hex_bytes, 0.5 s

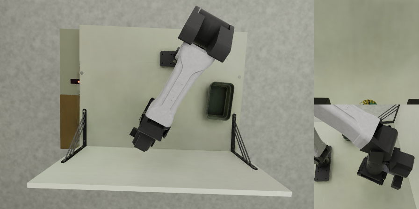R 18 628 -44, 1 100 2, -87 0 49, 30. Camera 717, 1 100 -8, 100 -1 0

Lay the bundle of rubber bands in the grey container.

6B85538097F78036DAAD6
